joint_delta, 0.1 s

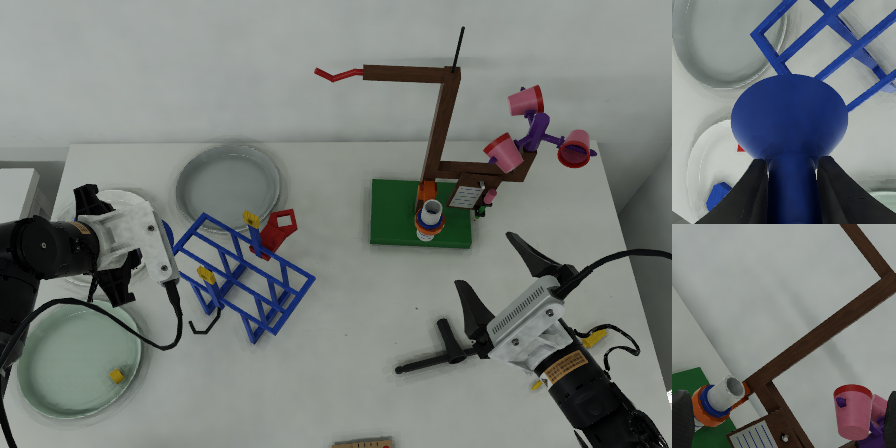R joints 18 51 -26 -26 -16 -22, 290 -176 282, 91 39 -13, 36 -58 73, 78. L joints 1 79 -71 -17 58 80, 347 260 240, 50 -17 -85, -84 -33 -43, 19. Camera -12 5 912, 50 0 -87, 0 -100 0

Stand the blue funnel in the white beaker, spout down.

R497540476463444470499 L478503476415464469487
